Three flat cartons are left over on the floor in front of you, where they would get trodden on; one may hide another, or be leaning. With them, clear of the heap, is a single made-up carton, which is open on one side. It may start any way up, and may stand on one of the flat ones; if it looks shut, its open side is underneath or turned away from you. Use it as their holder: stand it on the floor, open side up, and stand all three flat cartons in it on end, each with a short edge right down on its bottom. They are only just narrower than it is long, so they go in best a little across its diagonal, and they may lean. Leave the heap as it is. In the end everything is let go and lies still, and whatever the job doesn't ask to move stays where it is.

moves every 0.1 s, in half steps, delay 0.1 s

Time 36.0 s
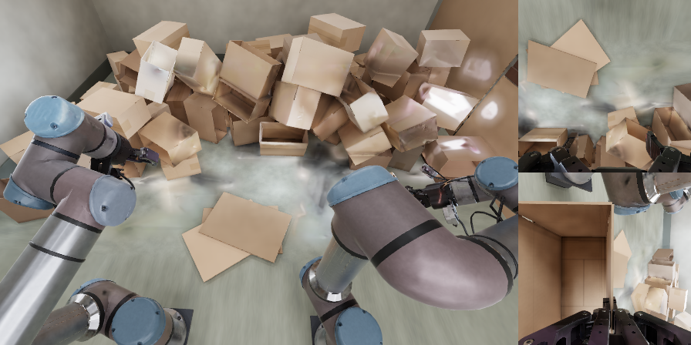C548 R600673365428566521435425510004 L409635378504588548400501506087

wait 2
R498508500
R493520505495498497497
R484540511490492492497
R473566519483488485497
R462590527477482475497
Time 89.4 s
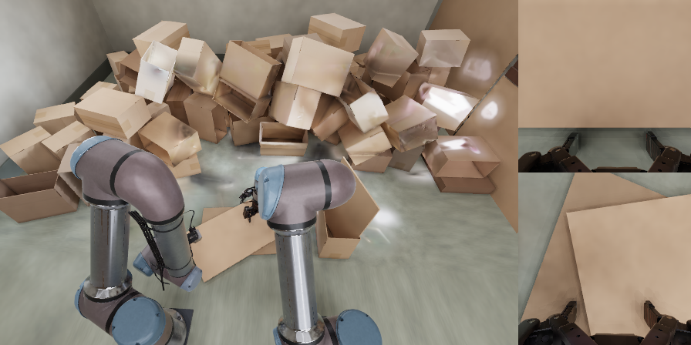C548 R495768407491599494406490466088 L418771357500600500553500415088

L500502500
hold
L500502500
hold
hold
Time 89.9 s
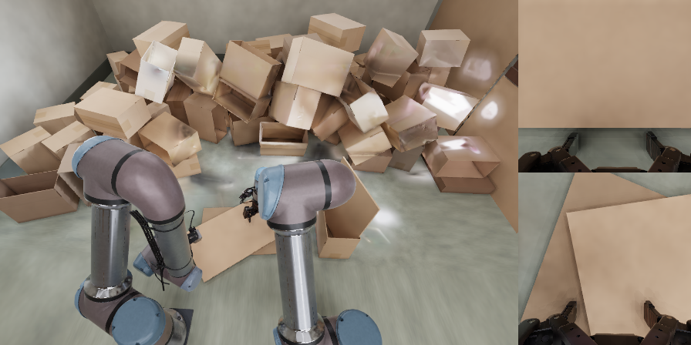C548 R495768407491599494406490466088 L418771357500600500553500415088

hold
L500498500
L500496498
hold
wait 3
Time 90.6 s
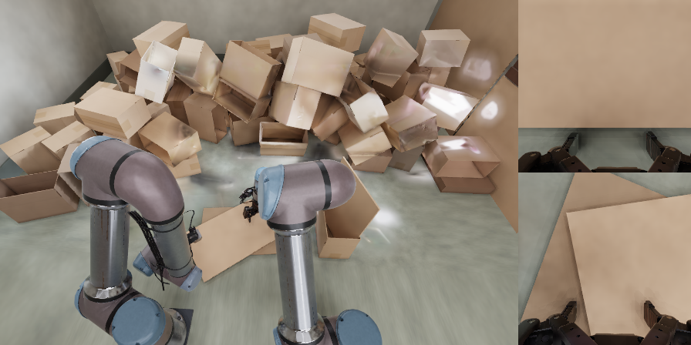C548 R495768407491599494406490466088 L418771357500600500553500415088

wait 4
R500502500 L500502502
R500506500 L500504502
R500506500
R498506500 L503502504
R496506499 L503502506
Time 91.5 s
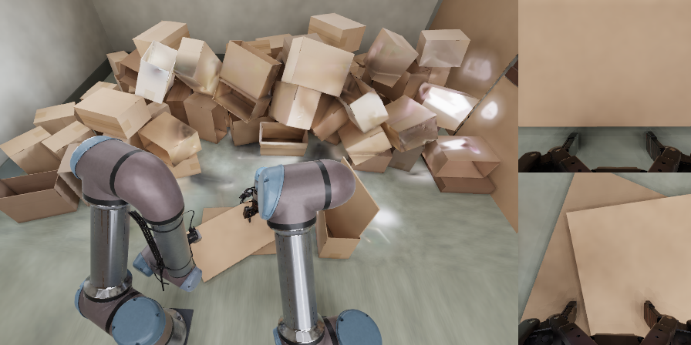C548 R495768407491599495406490466088 L418771357500600500553500415088

R493504497 L505500507
R491502497 L505500507
R491502497 L507500505
R491502497 L507500505
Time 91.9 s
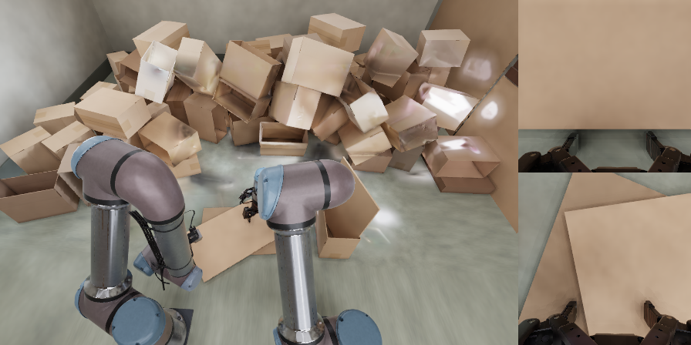C548 R494769407491599494407490466088 L418771357500600500553500415088

R493502497 L505500503
R493502497 L505500505
R493502497 L505500505
R493502497 L505500505
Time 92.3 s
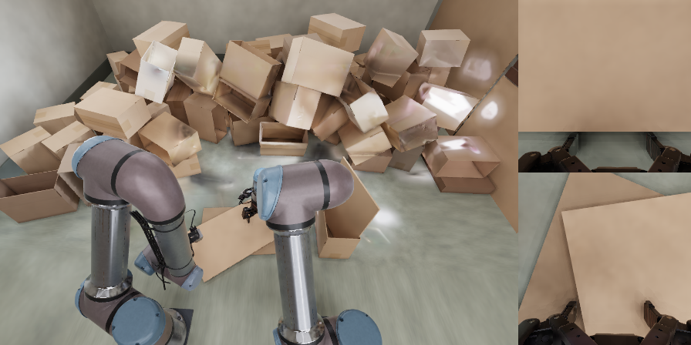C548 R493769407491599495407490466088 L419771358500600500553500415088

R491502497 L507500505
R491500495 L507500505
R491500495 L507500505
R491500497 L507498505
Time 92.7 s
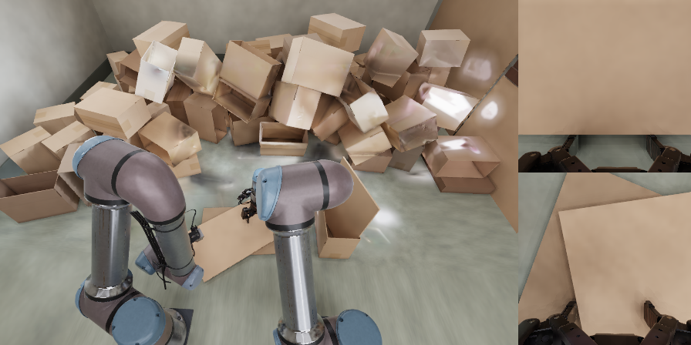C548 R492769406491599495407490466088 L420771358500600500553500415088

R493500497 L505498505
R496500499 L505498503
R496500499 L503498504
L503498504
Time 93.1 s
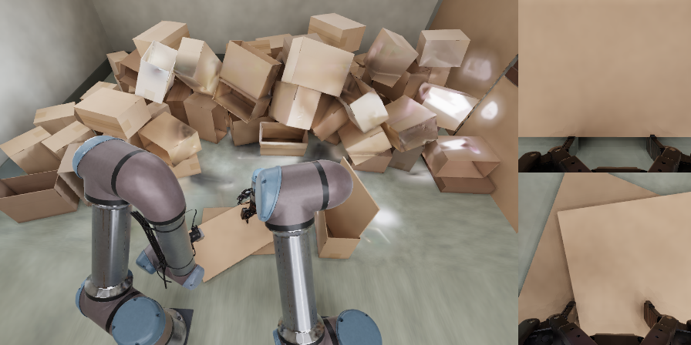C548 R492769406491599495406490466088 L420771358499600500553500415088

L503498504
L503498504
L503498504
L503498504
R497494496486498492500 L503498504
R497486494473496484500 L503498504
R496476490459494475500 L503500504
R498470488450494470500 L503500504
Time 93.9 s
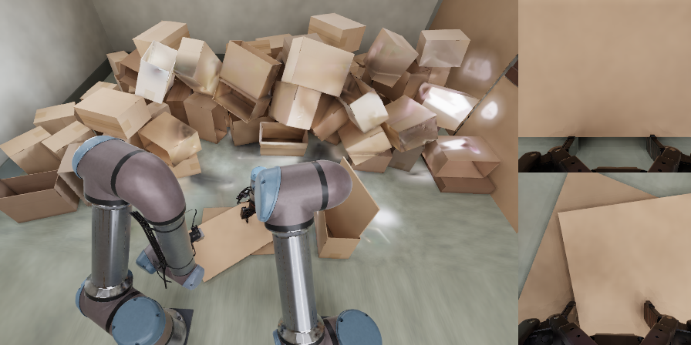C548 R492768406494599490406491466088 L420771358499600500553500415088

R498458486446494467500 L503500504
R497450484443494465500 L505498503
R497444482441494466500 L505498503
R497440482441492464500 L505498503
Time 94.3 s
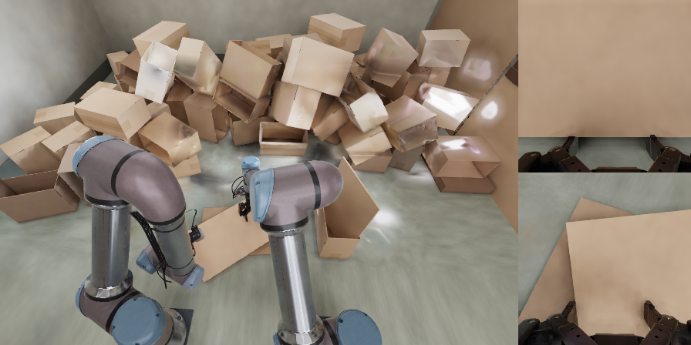C548 R492763405510594466406497465088 L420771358499600500553500415088

R495430481439490478500 L505498503
R492420479440488492500 L505498503
R488400480446486514500 L505498503
R484382478453486533500 L505498503
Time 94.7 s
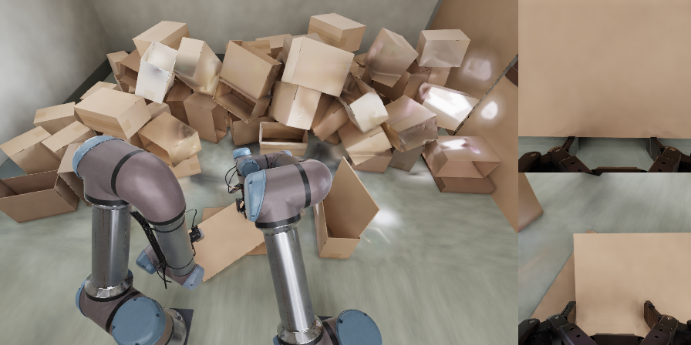C548 R492754403520581445408496461088 L420771358499600500553500415088

R480366477457486546500 L503498504
R476354476463488553500 L503498504
R469344475467488558500 L503498504
R465340474472490562500 L503498504
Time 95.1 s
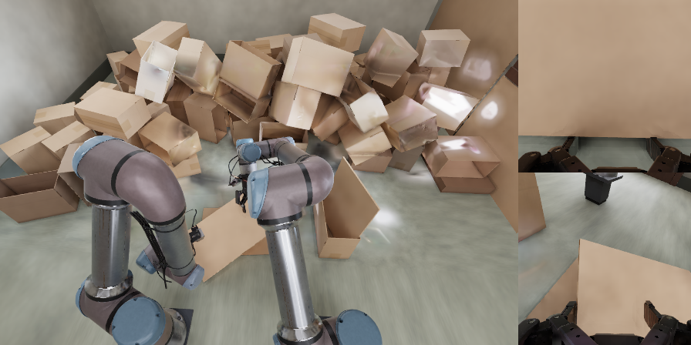C548 R490738400509573432413472459088 L420771358499600500553500415088

R461348472475492565500 L503498504
R458358471477494565500 L503498504
R452376470482496560500 L503498504
R448392470487498551500
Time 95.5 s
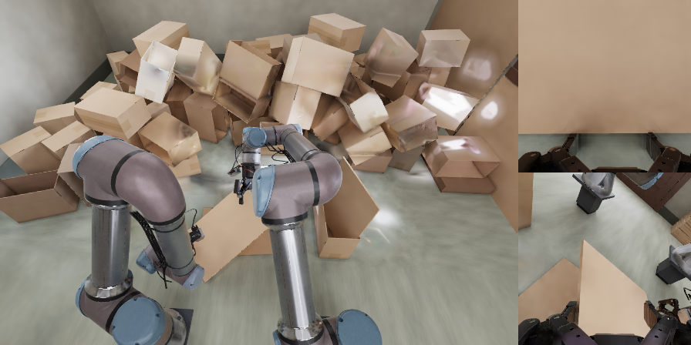C548 R485721397493565425426446460088 L420771359499600500553500415088

R444404469492500546500
R440412470495500541500
R452434478508512535460
R465454486520524531460
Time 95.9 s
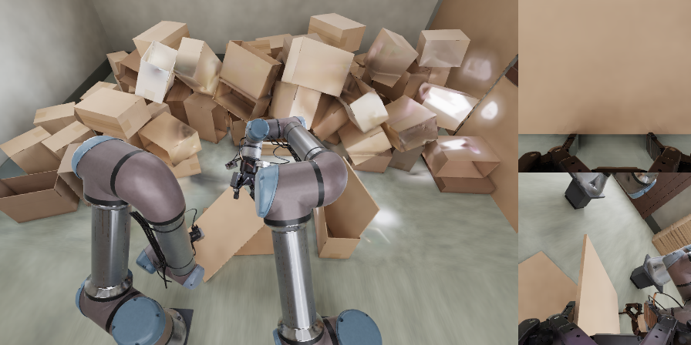C548 R479711394482561423436433462088 L420771359500600500553500415088

R476472490529534527460
R485484496535542526490
R489490498539546526460
R490492500541548525460
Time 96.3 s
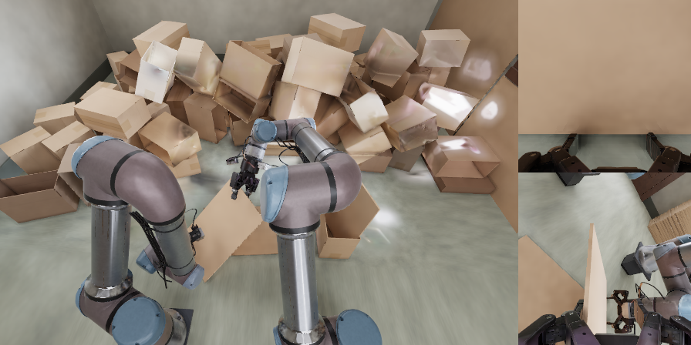C548 R475707392463566434440429463052 L420771359500600500553500415088

R492492501543548525460
R492492501543548523460
R491490497533536517460
R489488496524524510466
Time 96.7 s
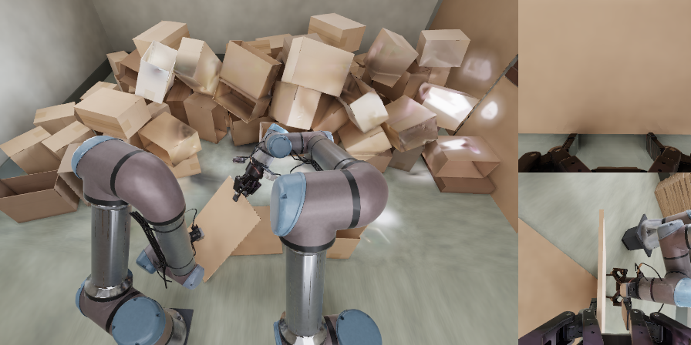C548 R474706392447571453440430462028 L420771359500600500553500415088

R489486494515514504480
R486484492510506498490
R520458513506504497493
R552434534504502497493
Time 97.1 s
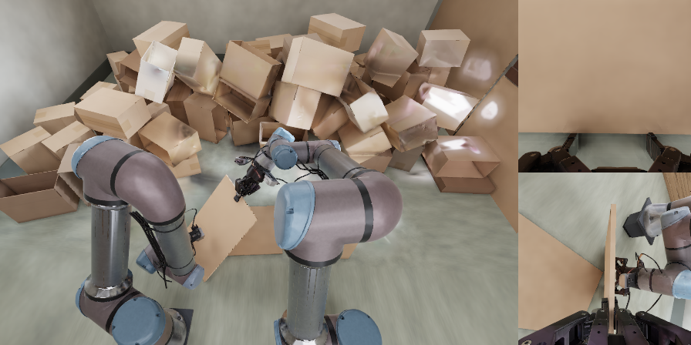C548 R473704392442573463438432461007 L420771359500600500553500415088

R581404535505504485494
R599378532510508474494
R605362520512512463494
R608352512513514457494
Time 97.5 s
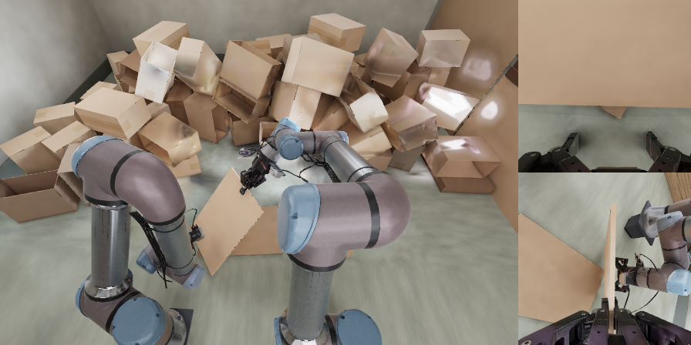C548 R482693396447578466433437461007 L420771359500600500553500415088

R582386506510512466494
R582384504512514463494
R584380504512514461494
R592368504513516457494
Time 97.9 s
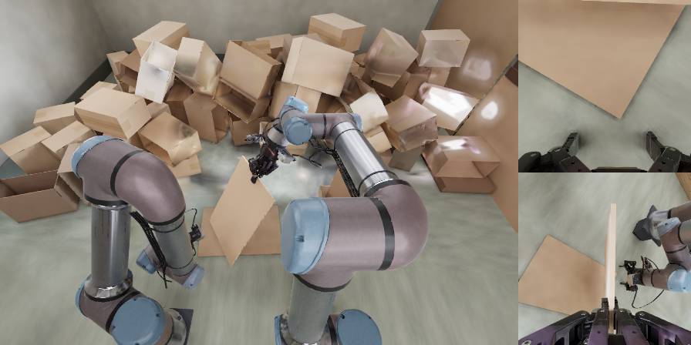C548 R492680397457586472423449462007 L420771359500600500553500415088

R600356503514516453494
R604350504514516451494
R582382502512512461494
R584382502512514461494
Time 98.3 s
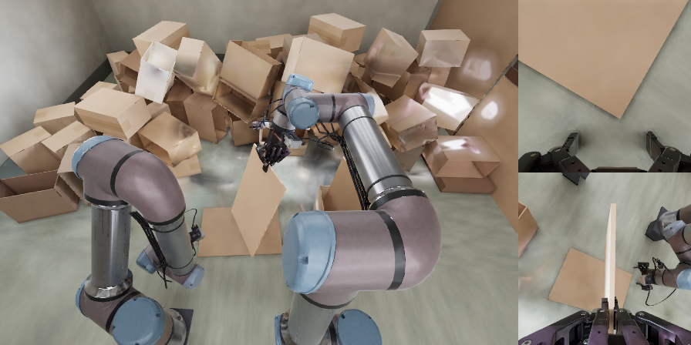C548 R505661397475594479412469465007 L420771359500600500553500415088

R584378502512514461494
R592366502513514457494
R600356503514516453494
R604348502516516451494
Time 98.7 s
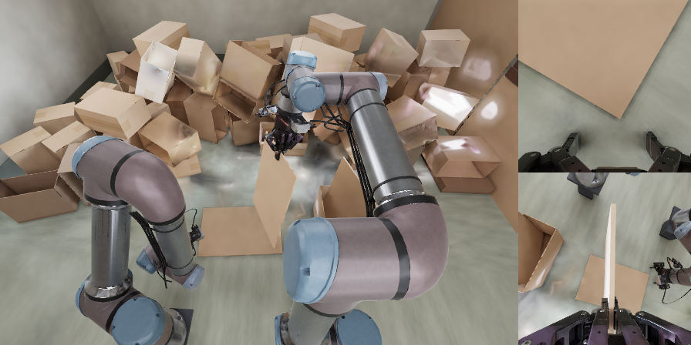C548 R515647398490598485406485469007 L420771359500600500553500415088

R579382500512512461494
R555418499510508474494
R530452499505506485494
R516476499503502493494
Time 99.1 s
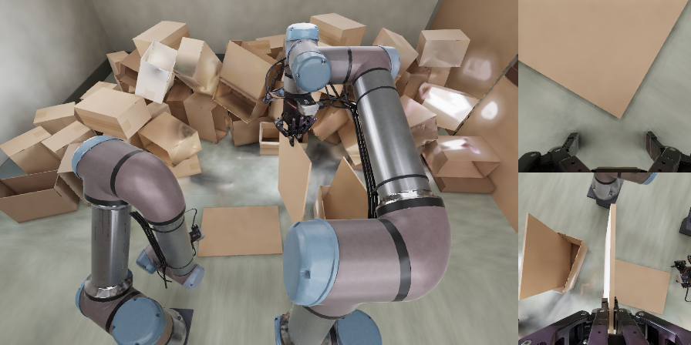C548 R523635398503599489404500473007 L420771359500600500553500415088

R508488499
R504494499
R502496500
hold
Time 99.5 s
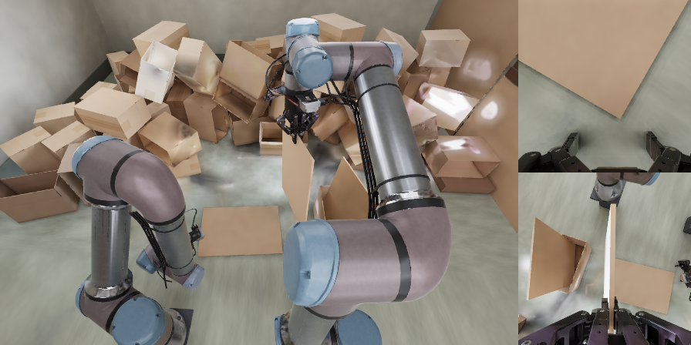C548 R525632398505599490404503474007 L420771359500600500553500415088

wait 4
R523498506
R588490515
R670478519
R742466515498500500494
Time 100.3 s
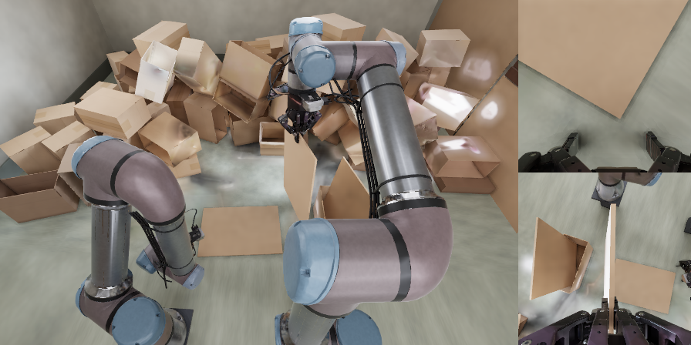C548 R531632399505599490404502474007 L420771359500600500553500415088

R711470510
R721468496
R681474489496500501494
R632482489
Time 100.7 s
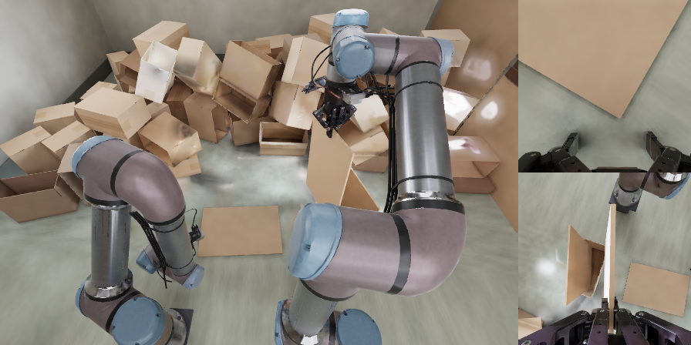C548 R555628400505599490404502474007 L420771359500600500553500415088

R584488492
R546494494
R522498498
R512500498
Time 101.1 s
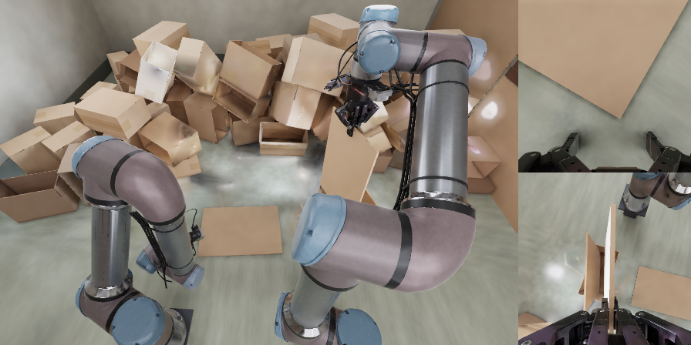C548 R567626399504599489404501474007 L420771359500600500553500415088

R506502499
hold
hold
hold
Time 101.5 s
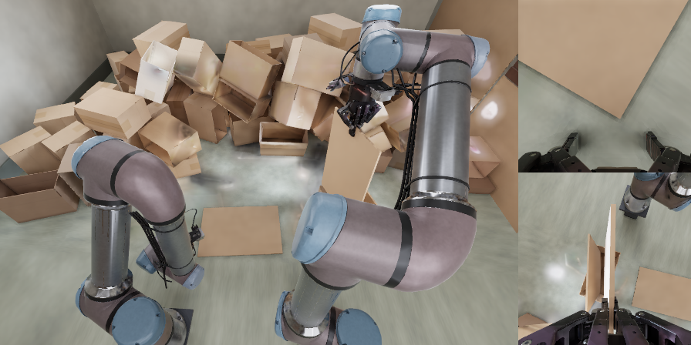C548 R568626399505599489404501474007 L420771359500600500553500415088

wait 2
R508506501 L500490500
R518510501 L500478500
R527514501500500502494 L500468502
R535516500 L500460502
R536520500501500504494 L500460510500504498500
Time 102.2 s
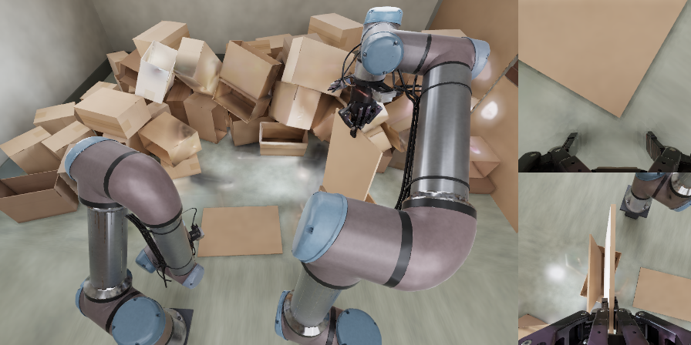C548 R571628399504599488404501474007 L420768359500600500553500415088

R535522500 L501460516500508498500
R526528500 L500464526500512498500
R518532497 L502466534500514500500
R511536502 L502470536500516500500
